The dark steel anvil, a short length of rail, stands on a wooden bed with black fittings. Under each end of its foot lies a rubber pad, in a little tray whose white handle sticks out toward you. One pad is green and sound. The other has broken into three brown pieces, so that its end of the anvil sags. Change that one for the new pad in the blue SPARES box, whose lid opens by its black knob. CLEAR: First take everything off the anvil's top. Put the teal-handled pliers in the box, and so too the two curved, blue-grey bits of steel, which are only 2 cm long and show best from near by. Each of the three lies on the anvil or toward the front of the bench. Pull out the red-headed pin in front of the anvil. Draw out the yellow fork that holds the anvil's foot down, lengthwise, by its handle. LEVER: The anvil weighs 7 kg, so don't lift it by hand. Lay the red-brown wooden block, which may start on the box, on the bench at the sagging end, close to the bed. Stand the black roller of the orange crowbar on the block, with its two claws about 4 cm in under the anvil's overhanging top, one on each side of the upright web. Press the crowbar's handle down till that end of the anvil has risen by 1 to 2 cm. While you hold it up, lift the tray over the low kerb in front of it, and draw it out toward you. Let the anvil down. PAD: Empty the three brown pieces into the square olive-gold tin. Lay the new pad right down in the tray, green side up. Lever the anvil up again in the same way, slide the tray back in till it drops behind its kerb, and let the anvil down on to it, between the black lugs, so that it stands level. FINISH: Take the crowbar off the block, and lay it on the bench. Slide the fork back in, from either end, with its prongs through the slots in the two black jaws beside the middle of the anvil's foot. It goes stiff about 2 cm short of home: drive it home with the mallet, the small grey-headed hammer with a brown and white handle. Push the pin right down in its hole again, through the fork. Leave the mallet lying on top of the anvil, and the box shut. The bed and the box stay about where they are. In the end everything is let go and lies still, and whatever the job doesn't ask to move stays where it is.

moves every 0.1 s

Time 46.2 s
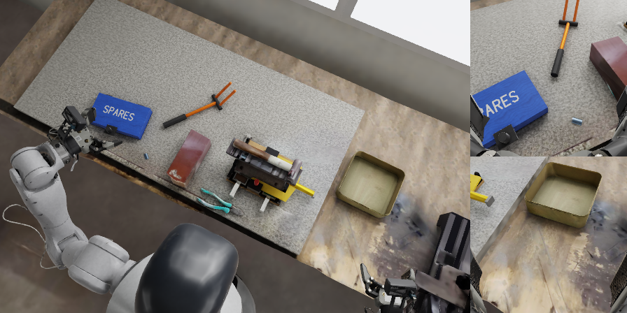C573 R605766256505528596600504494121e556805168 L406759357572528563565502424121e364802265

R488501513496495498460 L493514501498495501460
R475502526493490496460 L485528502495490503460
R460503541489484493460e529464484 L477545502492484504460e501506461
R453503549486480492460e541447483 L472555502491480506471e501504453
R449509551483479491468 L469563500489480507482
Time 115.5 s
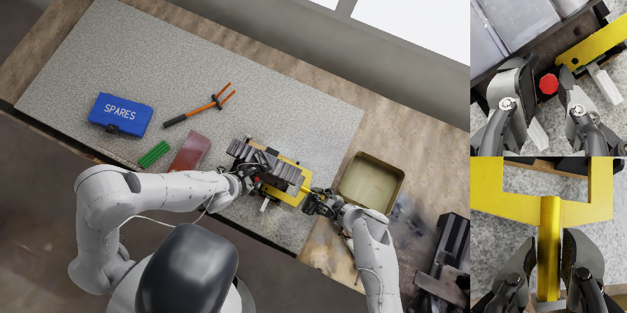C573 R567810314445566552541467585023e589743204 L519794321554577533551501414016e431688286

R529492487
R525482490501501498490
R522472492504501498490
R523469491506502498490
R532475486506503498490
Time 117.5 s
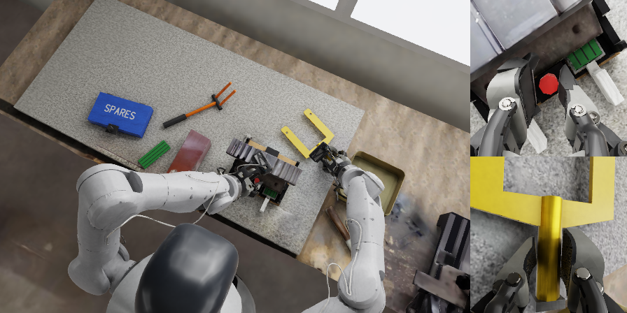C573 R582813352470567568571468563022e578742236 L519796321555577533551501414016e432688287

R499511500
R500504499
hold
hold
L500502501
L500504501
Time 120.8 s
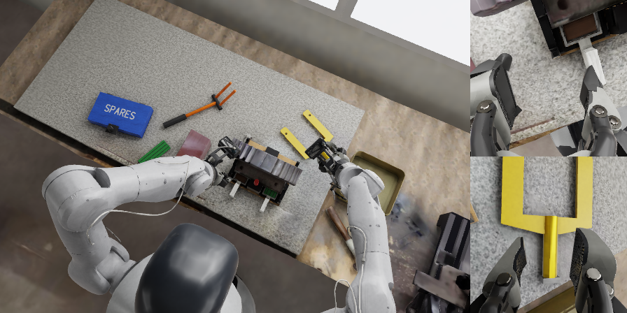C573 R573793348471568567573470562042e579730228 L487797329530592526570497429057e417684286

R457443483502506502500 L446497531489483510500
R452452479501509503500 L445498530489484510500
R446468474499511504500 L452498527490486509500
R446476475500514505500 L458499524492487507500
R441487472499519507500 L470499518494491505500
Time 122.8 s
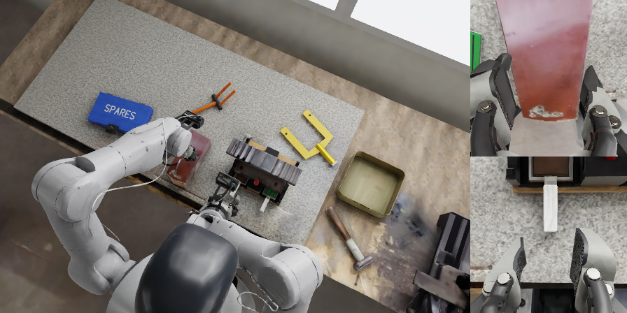C573 R495804308526576560589505455042e527701247 L459797344506599511588500452057e412686289

R502499502
R502498502
R501498502
R501498502
R501498501
R502498501
R501498501
R501499501
R501499501
R501499501
R502498501
R502498501
R501499501
hold
hold
R501499501
R501499501
R501499501
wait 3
L500500500500500500540
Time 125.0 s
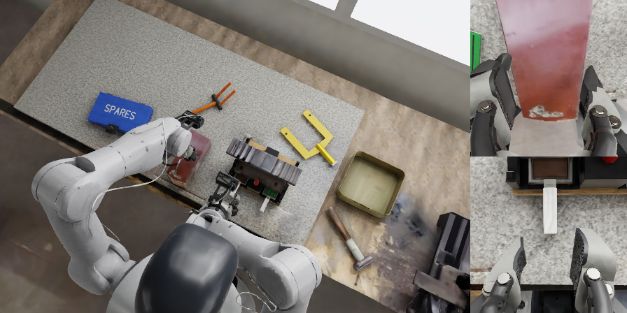C573 R495804308527575560589505455042e527700247 L459797344506599511588500452063e412686290

L500500500500500500540
L501510500500500500540
L501520500500499500523
L500525499500499500512
L500525497
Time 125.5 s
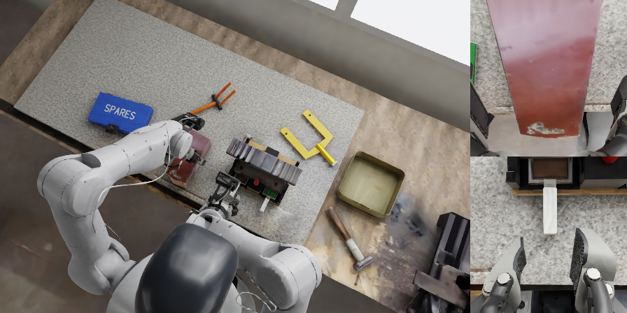C573 R495804308527575560589505455042e527700247 L459803345506599512588500453112e413688293

L500522497
L499520497
L500512497
L500505497
L500501499
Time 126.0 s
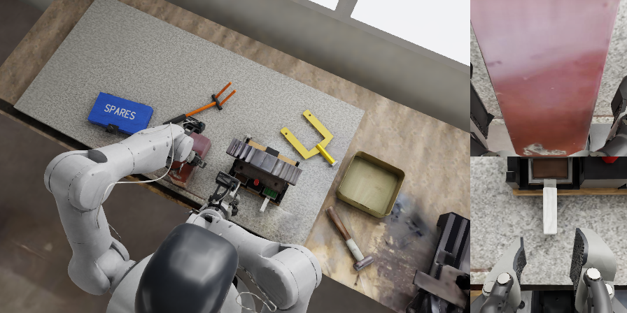C573 R495804308527575560589505455042e527700247 L459809344506599512588500453112e415690296

hold
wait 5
L500501499500500500460
L500501499500500500460
L500500499500500500460
L501500499500500500460
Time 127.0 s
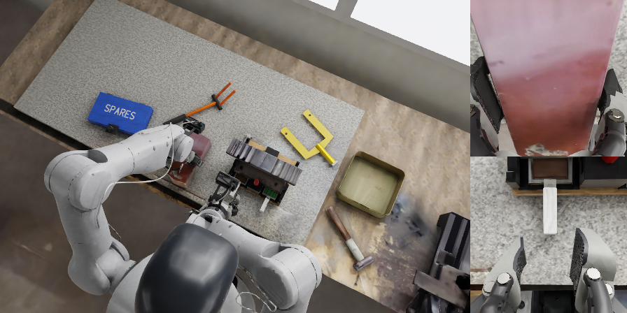C573 R495804308527575560589505455042e527700247 L459809344506599512588500453088e415690296

L501500499500500500460
L501500499500500500460
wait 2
L501492499
L501485499
L513480504500503499490
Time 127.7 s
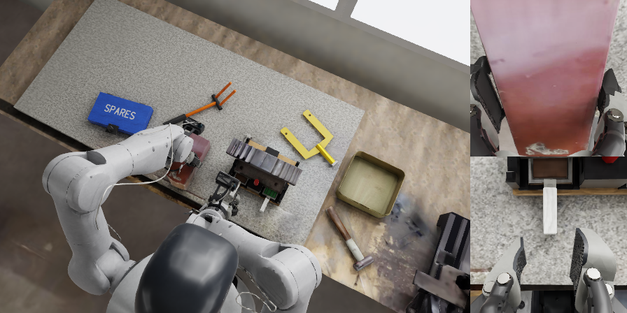C573 R495804308527575560589505455042e527700247 L459807342505599510588500453086e416690295

L526480510501506499460
L544486515502509499460
L554494516502511499460
L538502511502508498490
L516506507502503499490
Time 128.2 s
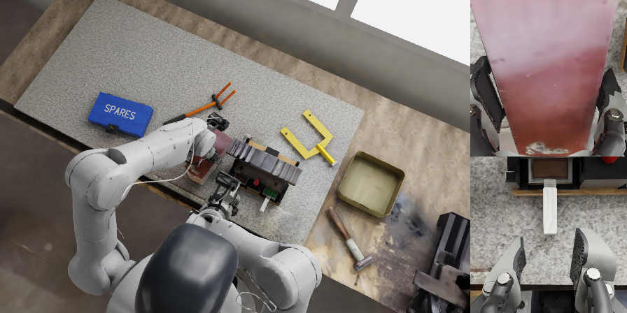C573 R495804308527575560589505455042e527700247 L476805346507599510581500441086e424693297

L502510505
L502510505
L502503506
L501500504
L501500503
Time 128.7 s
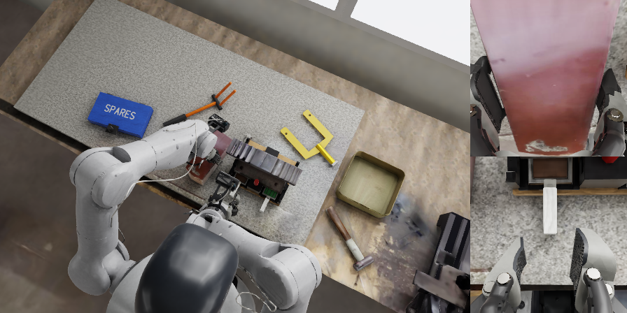C573 R495804308527575560589505455042e527700247 L477808346507599510581500442086e426694299

L500500503
L500500503
L500500503
L500500503
L500500503
L500500503500500500525
L500500503500500500525
L500499503501500500522
L500499502501500500505
